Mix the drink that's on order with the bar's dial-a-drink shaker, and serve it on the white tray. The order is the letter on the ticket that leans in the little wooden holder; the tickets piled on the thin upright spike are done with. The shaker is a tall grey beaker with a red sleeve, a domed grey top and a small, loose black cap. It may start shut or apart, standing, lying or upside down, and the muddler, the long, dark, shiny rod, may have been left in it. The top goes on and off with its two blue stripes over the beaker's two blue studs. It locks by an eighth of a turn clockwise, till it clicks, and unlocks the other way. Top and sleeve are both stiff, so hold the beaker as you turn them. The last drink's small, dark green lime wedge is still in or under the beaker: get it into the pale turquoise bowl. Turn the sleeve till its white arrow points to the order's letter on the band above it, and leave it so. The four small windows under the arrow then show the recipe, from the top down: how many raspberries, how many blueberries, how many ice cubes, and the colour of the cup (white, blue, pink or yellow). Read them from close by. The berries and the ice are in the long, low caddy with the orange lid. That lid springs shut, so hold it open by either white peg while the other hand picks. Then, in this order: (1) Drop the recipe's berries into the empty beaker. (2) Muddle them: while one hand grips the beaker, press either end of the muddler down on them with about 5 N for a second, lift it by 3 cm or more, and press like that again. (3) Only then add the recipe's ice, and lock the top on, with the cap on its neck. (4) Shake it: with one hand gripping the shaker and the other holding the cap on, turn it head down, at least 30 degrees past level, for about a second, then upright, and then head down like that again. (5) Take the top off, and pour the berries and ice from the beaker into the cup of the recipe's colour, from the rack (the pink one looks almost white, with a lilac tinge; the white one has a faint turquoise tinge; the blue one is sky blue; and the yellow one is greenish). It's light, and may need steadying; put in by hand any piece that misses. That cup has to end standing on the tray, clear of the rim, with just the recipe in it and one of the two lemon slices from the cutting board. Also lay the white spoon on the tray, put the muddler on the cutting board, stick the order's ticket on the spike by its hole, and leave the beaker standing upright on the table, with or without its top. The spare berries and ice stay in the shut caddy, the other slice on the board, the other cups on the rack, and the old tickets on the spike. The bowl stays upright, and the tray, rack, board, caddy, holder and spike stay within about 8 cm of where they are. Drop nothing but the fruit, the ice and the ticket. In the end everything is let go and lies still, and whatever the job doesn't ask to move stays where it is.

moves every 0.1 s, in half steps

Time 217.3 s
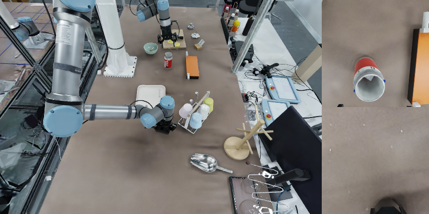C555 R509747377500600500405500530038 L516699536517597485598482495087

R500500502500500500461
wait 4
R500468500
R500436500
R500390500
R498356498
R498332500
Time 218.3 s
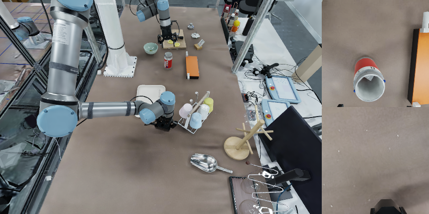C555 R509736378500600500405500530038 L516699536517597485598482495087

R498318500
R496358500
R496402500
R496444500
R498472500
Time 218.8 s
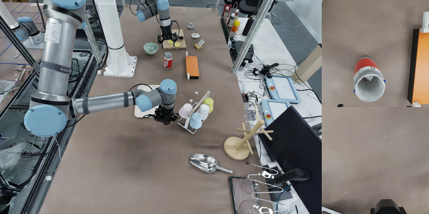C555 R509717378500600500405500530038 L516699536517597485598482495087

R498486498
R498494498
hold
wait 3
R509506529500494502490
R526514604496484502490
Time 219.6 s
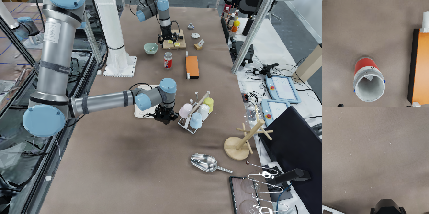C555 R509716378500600500405500530038 L516699536517597485598482495087

R539522701494470503490
R535526792492458503490
R525522755494464501490
R505518771496464500490
R491512726498470500490
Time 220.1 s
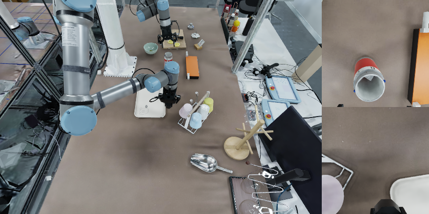C555 R514720413499600497401500513038 L516699536517597485598482495087

R489508666500480500490
R490504608500486500490
R493502561500492500490
R497500530
R498500516
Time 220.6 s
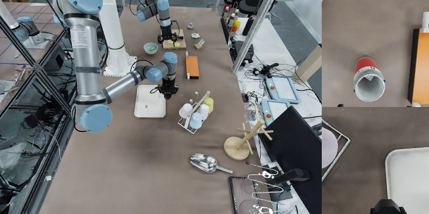C555 R512720429500600496400500505038 L516699536517597485598482495087

R499500508
R501500506
R500500504
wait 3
R508508515
R529528547500494500490
R559558598500488500490
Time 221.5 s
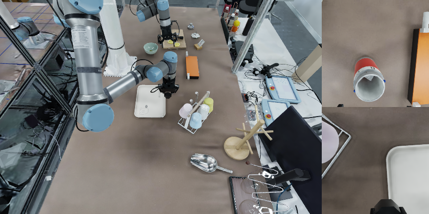C555 R514721432500600496400500504038 L516699536517597485598482495087

R586586659500482500490
R606606724500476500490
R586586692500480500490
R584586728502478500490
R575578753502476500490
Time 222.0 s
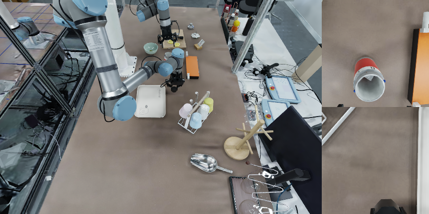C555 R527735459500600496400500494038 L516699536517597485598482495087

R557560705502480500490
R549552722502480500490
R536540709502482500490
R526530678502484500490
R517520629502490500490
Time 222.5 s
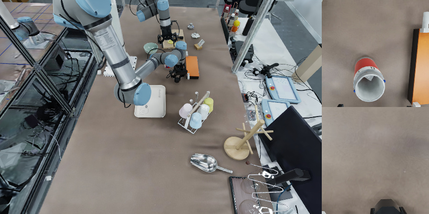C555 R534742491500600498401500484038 L516699536517597485598482495087

R509512579502494500490
R505506542
R502504520
R501502510
R500502504
